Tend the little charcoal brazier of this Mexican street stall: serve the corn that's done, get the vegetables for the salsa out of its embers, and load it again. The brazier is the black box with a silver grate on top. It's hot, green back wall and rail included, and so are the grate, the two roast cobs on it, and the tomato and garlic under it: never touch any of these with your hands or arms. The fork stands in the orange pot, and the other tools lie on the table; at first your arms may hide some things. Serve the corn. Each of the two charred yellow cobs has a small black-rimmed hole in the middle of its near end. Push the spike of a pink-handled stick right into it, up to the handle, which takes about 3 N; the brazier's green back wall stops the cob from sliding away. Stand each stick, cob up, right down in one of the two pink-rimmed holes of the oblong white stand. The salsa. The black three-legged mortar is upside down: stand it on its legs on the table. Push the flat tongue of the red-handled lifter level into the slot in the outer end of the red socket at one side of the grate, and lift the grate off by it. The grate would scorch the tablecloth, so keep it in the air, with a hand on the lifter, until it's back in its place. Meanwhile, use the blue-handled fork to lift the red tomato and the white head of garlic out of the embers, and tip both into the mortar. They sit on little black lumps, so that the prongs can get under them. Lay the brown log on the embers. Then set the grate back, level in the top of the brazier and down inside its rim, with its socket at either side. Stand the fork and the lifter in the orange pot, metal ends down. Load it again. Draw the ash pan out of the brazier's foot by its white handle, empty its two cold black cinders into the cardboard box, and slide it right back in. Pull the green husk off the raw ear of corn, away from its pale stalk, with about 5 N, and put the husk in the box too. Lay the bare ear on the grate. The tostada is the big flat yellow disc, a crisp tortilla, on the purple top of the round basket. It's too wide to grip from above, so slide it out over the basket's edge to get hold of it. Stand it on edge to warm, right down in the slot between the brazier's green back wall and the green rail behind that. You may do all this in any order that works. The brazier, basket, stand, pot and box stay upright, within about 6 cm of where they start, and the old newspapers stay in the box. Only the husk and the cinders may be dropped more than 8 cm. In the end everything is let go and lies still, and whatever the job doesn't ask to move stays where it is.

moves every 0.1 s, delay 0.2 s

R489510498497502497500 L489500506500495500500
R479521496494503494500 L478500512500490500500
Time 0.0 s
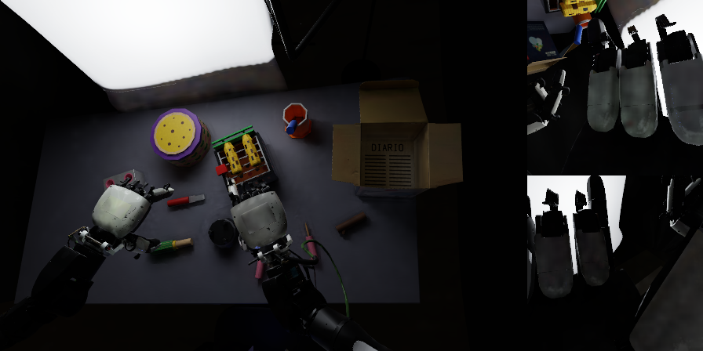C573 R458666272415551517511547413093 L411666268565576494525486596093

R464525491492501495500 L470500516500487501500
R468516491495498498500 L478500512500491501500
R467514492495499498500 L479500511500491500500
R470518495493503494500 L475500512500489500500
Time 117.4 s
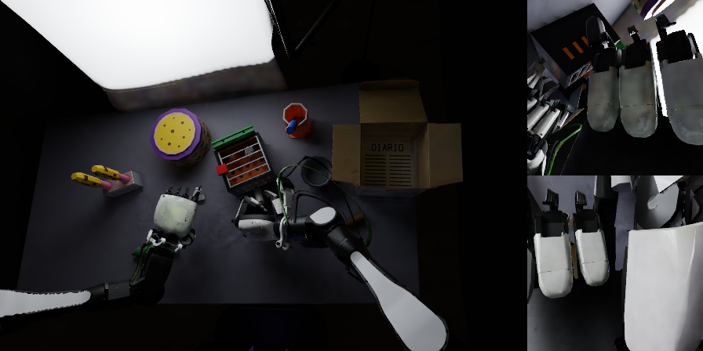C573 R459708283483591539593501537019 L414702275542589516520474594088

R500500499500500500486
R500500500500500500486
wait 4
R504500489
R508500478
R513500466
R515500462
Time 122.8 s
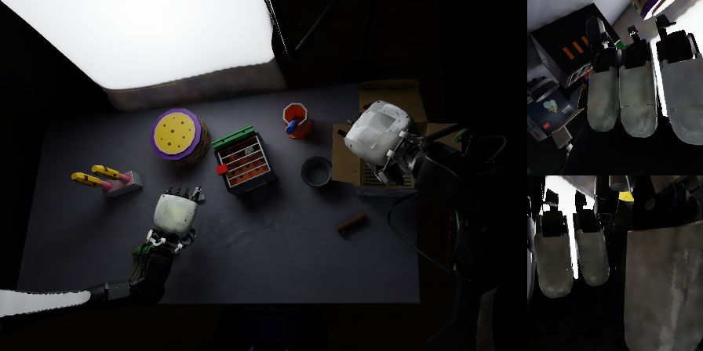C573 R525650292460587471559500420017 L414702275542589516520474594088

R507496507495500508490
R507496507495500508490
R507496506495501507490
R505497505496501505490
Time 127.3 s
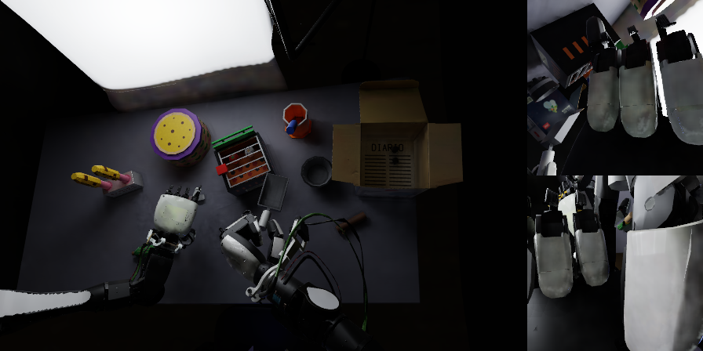C573 R469674263497595532598509480017 L414702275542589516520474594088

R504516481503482497490
R505524492503482497490
R506531501503482497490
R503538506502484498490
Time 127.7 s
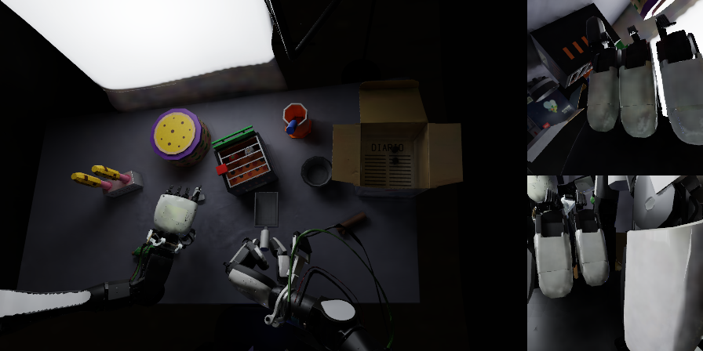C573 R469677254493593537600507503017 L414702275542589516520474594088

R500540509502486499490
R498539509501487499490
R496535507500491500490
R496530507500494500490
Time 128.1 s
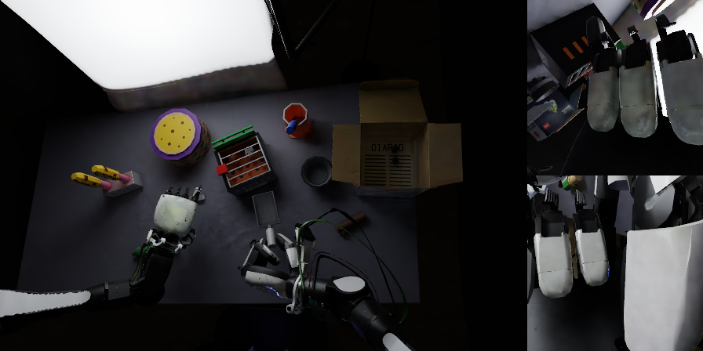C573 R471691256487591540596501527017 L414702275542589516520474594088

R496525504500495500490
R496520503500496500490
R497516503500497501490
R498510502
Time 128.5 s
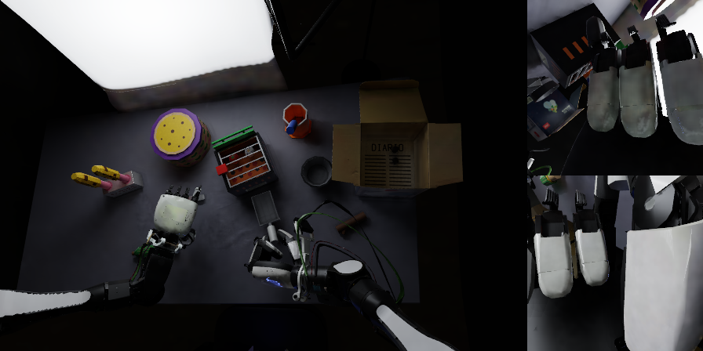C573 R470702258485591539594500535017 L414702275542589516520474594089

R497506504
R497503506
R497502507
R496501509
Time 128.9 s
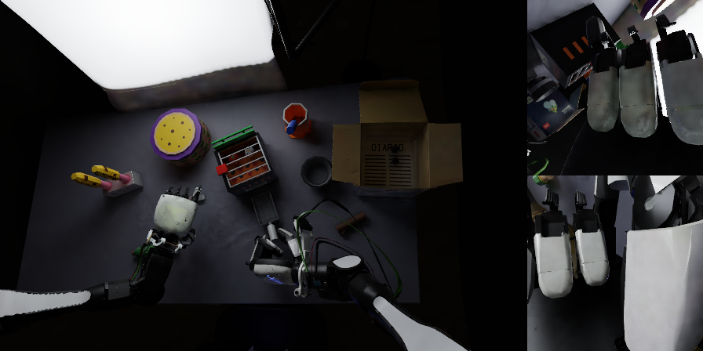C573 R469706259484591538593501537017 L414702275542589516520474594089

R496501509
R496502509
R497501506
R499499503
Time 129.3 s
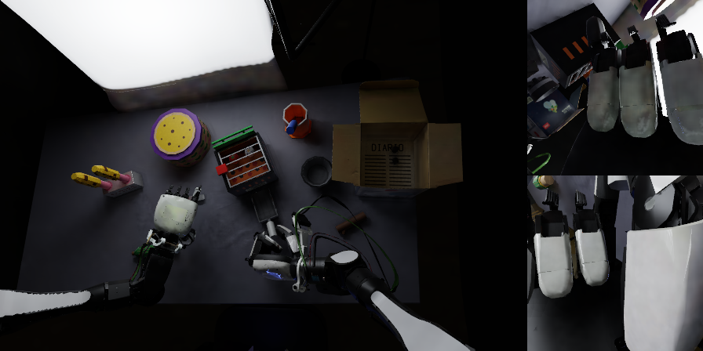C573 R468707261484591538593501537017 L414702275542589516520474594089

R499498501
R499498501
R499498501
R499498501
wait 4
R500499502501498500490
R499498503501495500490
R499498508
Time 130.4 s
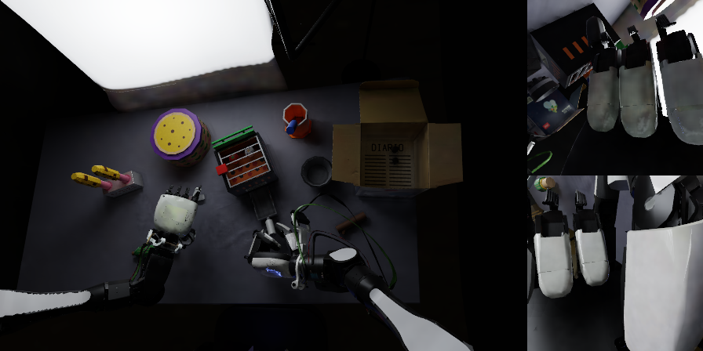C573 R467707262483591538593501538017 L414702275542589516520474594089

R498499512
R498500509
R498500507
R497501506
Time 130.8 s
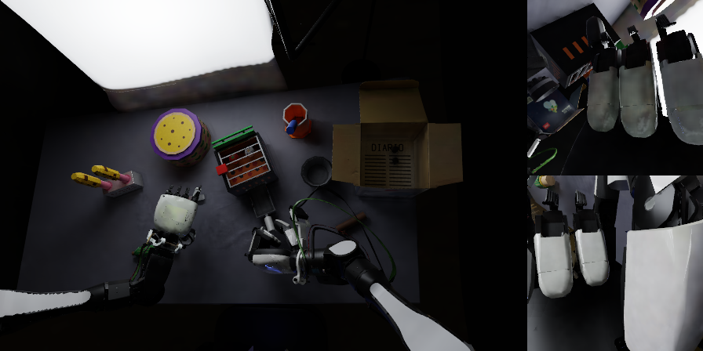C573 R467707265482591538591501541017 L414702275542589516520474594089

R497500508
R497500508
R497500508
R497500506
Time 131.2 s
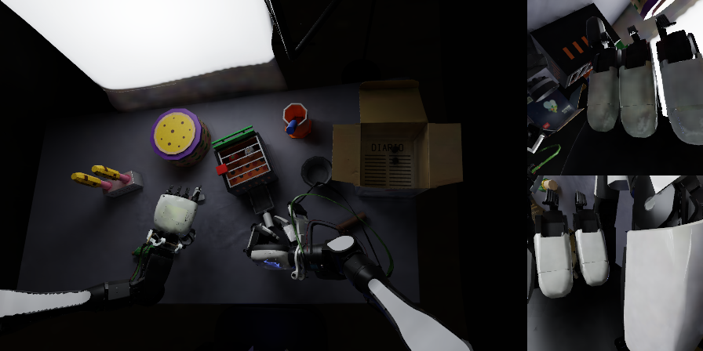C573 R466707267482591538591501541017 L414702275542589516520474594089

R498500504
hold
hold
hold
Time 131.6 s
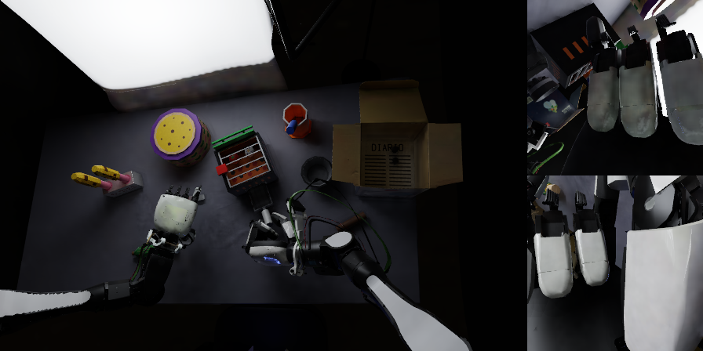C573 R465706269482591538591501541017 L414702275542589516520474594089

hold
R496501511
R492502521
R492500519
R492500518
R493501516
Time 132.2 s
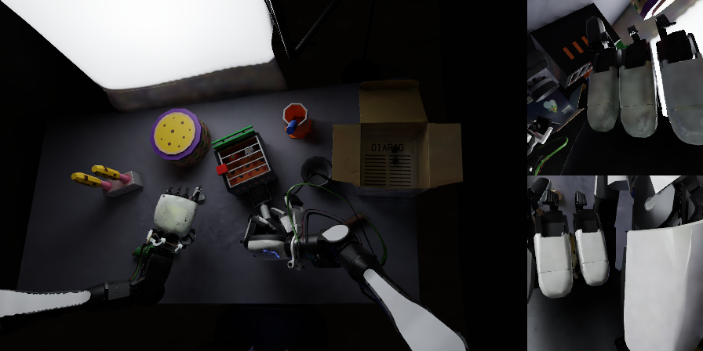C573 R464707272482591538591500542017 L414702275542589516520474594089

R493500517
R494499513
R496499511
R496500509
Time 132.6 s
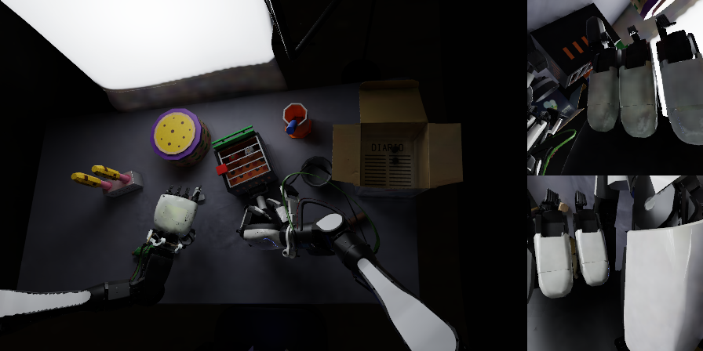C573 R461707278482591538591501541017 L414702275542589516520474594089

R496500509
R497500508
R497499507
R498499506
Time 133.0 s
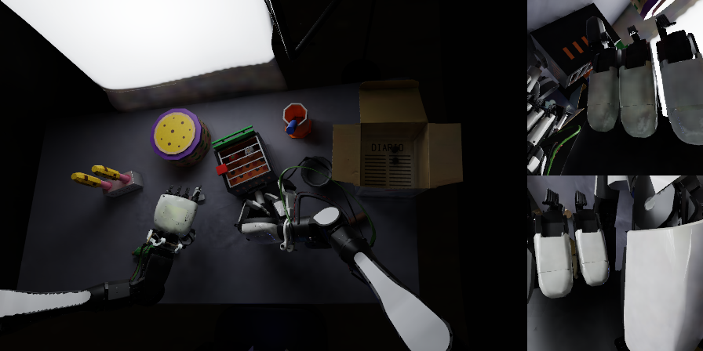C573 R460707282482591538591501541017 L414702275542589516520474594089

R498499505
R498500503
R499500502
hold
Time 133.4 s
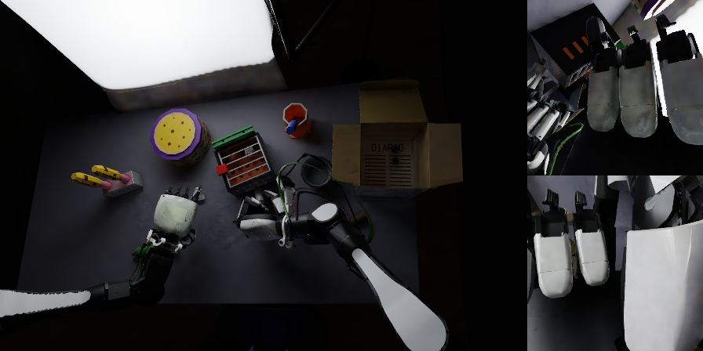C573 R459707283482591538591500541017 L414702275542589516520474594089

hold
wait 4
R499499501500501500516
R499499501500500500516
R499499501500500500513
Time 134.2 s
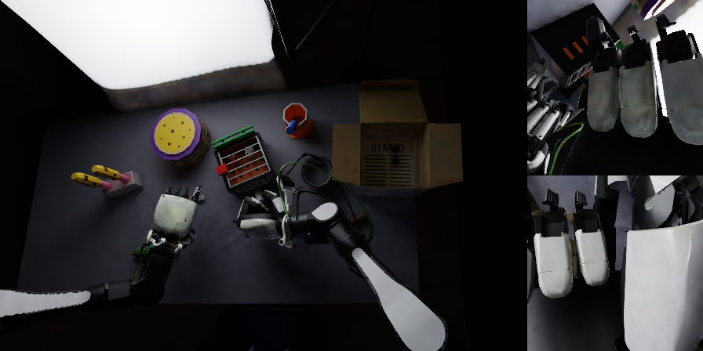C573 R459707283482591538591501542017 L414702275542589516520474594089

R502501499499500500509
R503502498499500499507
R503502499499500499506
R502501499500500500505
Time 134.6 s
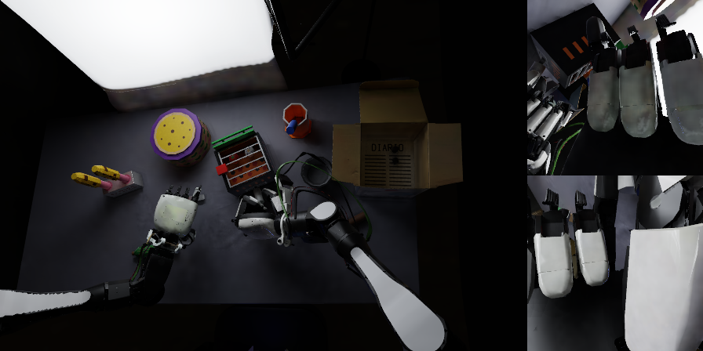C573 R458706284481590539591501541022 L414702275542589516520474594089

R501500499500500500505
R501500499500500500505
R501500500500500500505
R500500500500500500505
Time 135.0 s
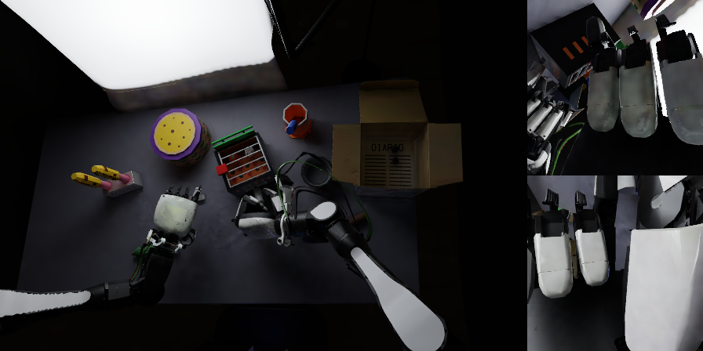C573 R458706284481590539591501541023 L414702275542589516520474594089

R500501499500500500505
R503489491500500500505 L493498502497497496460
R507477482500500500505 L487496505494495491460
R507475483500500500505 L485495506495495492460
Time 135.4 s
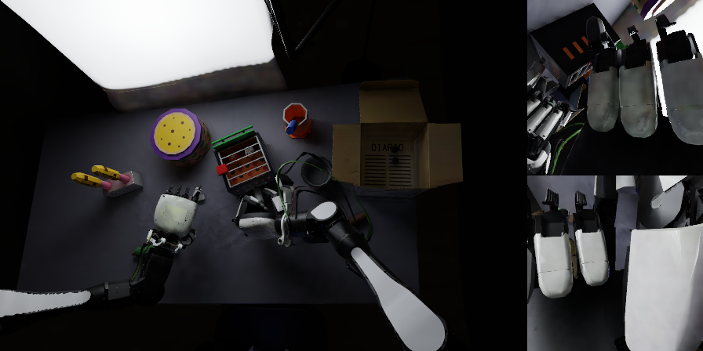C573 R459707284481590539591501541023 L414702275542589516520474594089

R504484492500501500505 L480495508496494492468
R502493499501501500505 L480496508494493489479
R500497501501500500505 L478499509493492489490
R499498501500500500505 L476501512493491489500
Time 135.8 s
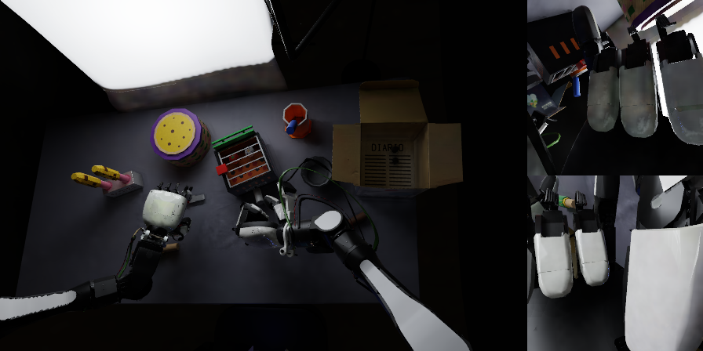C573 R461700278482591537591501541023 L411701276556582511509480598038

R499499501500500500505 L478505513493491489500
R499499501501500500505 L481507512494492490500
R499499500501500500505 L485505510496494494500
R500500500500500500505 L487507506496496497500
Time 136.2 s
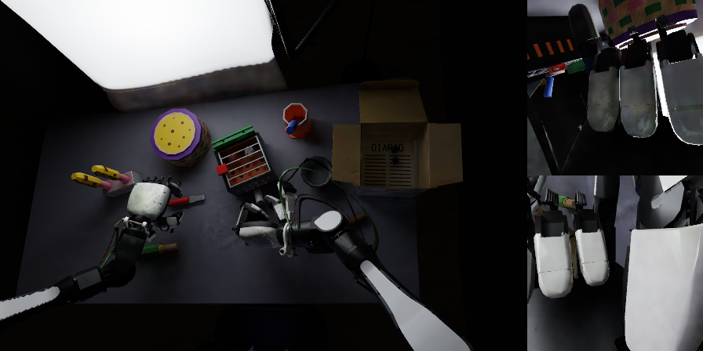C573 R461700279482591538591501541023 L404701279568572512495489599032

R500500500500500500505 L491508504496497497500
R500500500500500500505 L491508502497497498500
R500500500500500500505 L492507502497497498500
R500500500500500500505 L493507502497497498500
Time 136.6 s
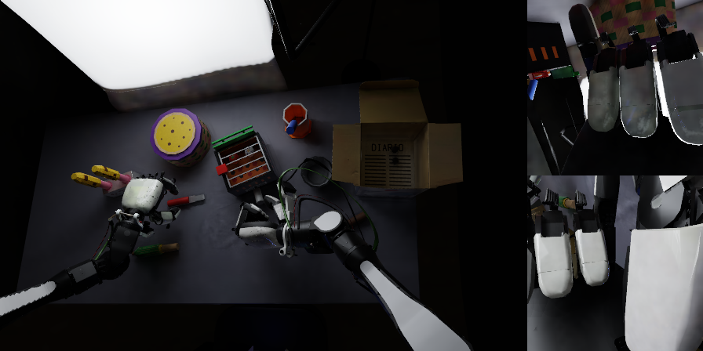C573 R461700278482591538591500541023 L400704282572568512489494599032

R500500500500500500505 L493507502497498498500
R500500500500500500505 L493507502498498498500
R500500500500500500505 L496505501
R500500500500500500505 L498503500
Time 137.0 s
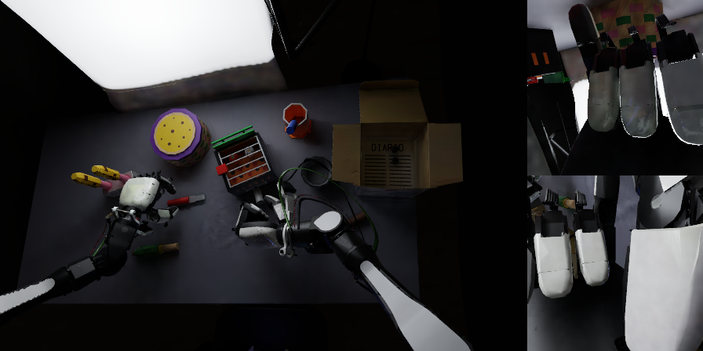C573 R461700278482591538591500541023 L398706282574566513485498599032

R500500500500500500505
R500500500500500500505
R500500500500500500505
R500500500500500500505
R500500500500500500505 L499506500
R500500500500500500505 L499511500
R500500500500500500505 L499513500
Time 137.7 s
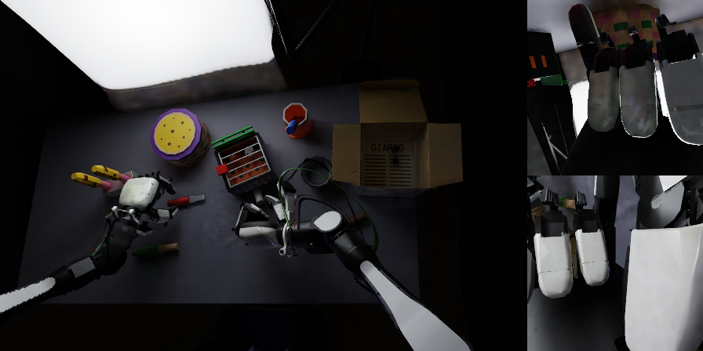C573 R461700278482591538591500541023 L397707282575565513484499599032

R500500500500500500505 L499509500
R500500500500500500505 L499507501
R500500500500500500505 L499507501
R500500500500500500505 L499507501
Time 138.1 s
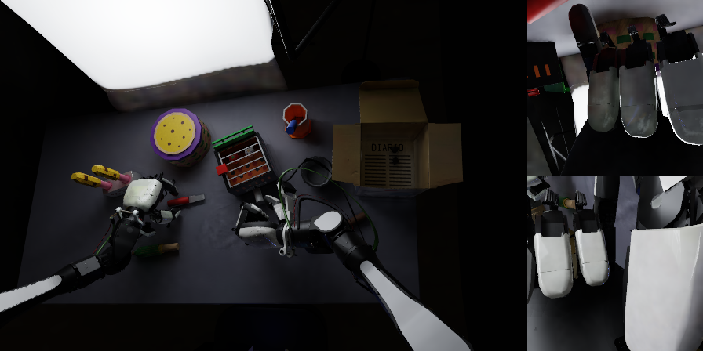C573 R461700278482591538591500541023 L397711282575565512484500599032

R500500500500500500505 L499507500
R500500500500500500505 L499506501
R500500500500500500505 L499504501
R500500500500500500505 L499504501
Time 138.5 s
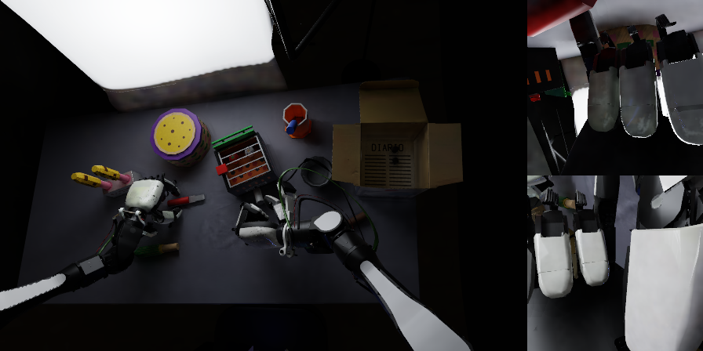C573 R461700278482591538591500541023 L397713282575565512484499599032

R500500500500500500505 L500504500
R500500500500500500505 L500503500
R500500500500500500505 L500503501
R500500500500500500505 L500503501
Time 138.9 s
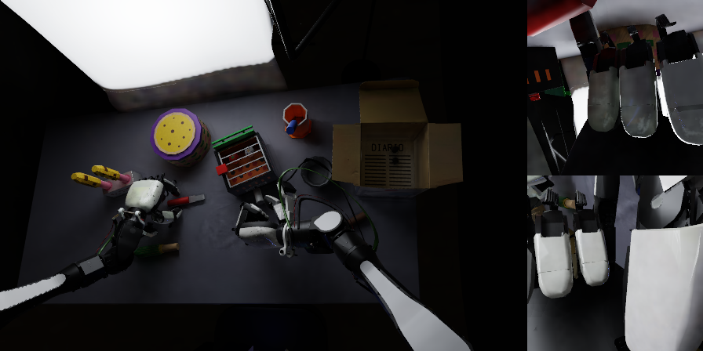C573 R461700278482591538591500541023 L397713282575565512484499599032

R500500500500500500505 L500503501
R500500500500500500505 L500503501
R500500500500500500505 L500503501
R500500500500500500505 L500503501
R500500500500500500505 L500503501
R500500500500500500505 L500503501
R500500500500500500505 L500503501
R500500500500500500505 L500503501499500501469
R500500500500500500505 L500502501499500501469
R500500500500500500505 L500500500500500500480
R500500500500500500505 L500500500500500500487
R500500500500500500505 L500500499500500500487
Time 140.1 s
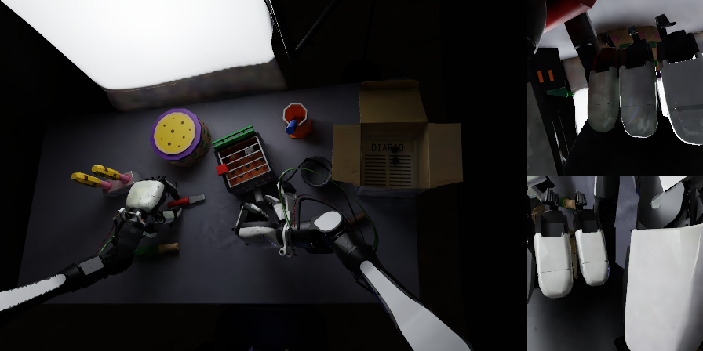C573 R461700278482591538591500541023 L398713282575565512485500599017

R500500500500500500505 L500500499500500500487
R500500500500500500505
R500500500500500500505
R500500500500500500505
R500500500500500500505
R500500500500500500505
R500500500500500500505
R500500500500500500505
R500500500500500500505
R500500500500500500505
R500500500500500500505
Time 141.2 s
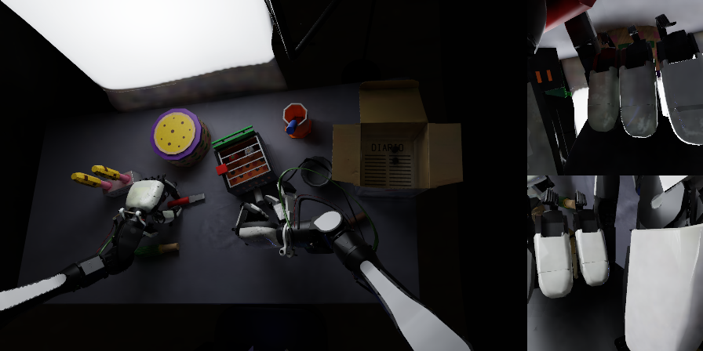C573 R461700278482591538591500541023 L398713282575565512484500599017

R500500500500500500505
R500500500500500500505
R500500500500500500505
R500500500500500500505
R500500500500500500505
R503494505502504506540 L501486501
R506488511505508511540 L502473501500499500490
R509488511506510512540 L510465508501492499490
R511492508506511511540 L516465515502487499490
R508493506505510511537 L522466517502485498490
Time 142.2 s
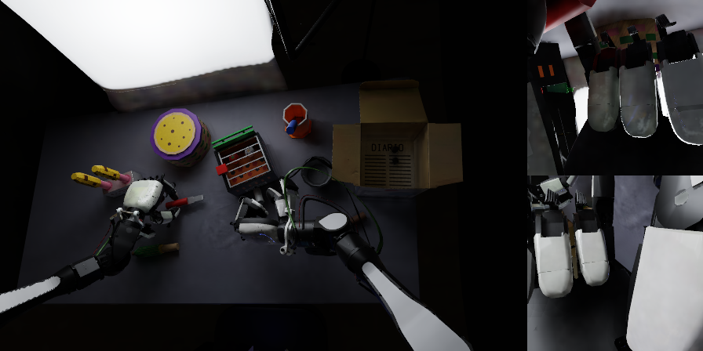C573 R461695282475586545593510534050 L398708281574567512483501599017

R505495503504509510527 L526467515501486497490
R502498500503506507516 L519477510500490497490
R499498499503506507510 L519486510500495498490
R498496500504507509507 L520493509500497500490
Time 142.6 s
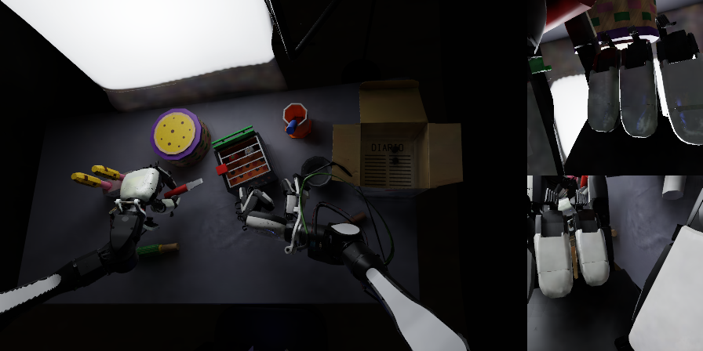C573 R465690288471577557596521520083 L404696287570566525466500594017

R498498499503505507506 L517495508
R497499498504506507505 L510496505
R498496501505510510500 L502498503
R497496499506511511500 L497498504
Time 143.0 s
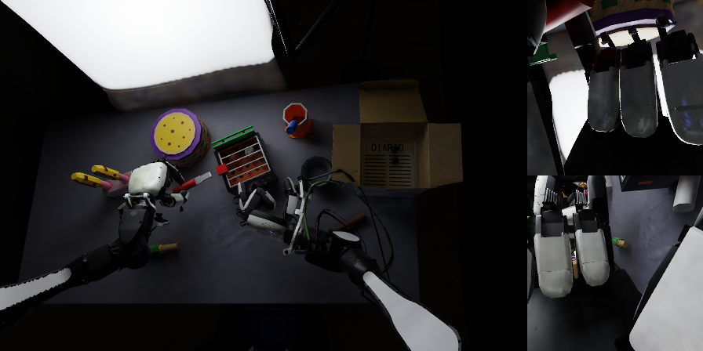C573 R466688289470570565595530512087 L411694289570566527464501593017

R495497496506510511500 L498498503
R493498494505510510500 L499498503
R493497495504509509500 L499498503
R492498494503506508500 L499498502
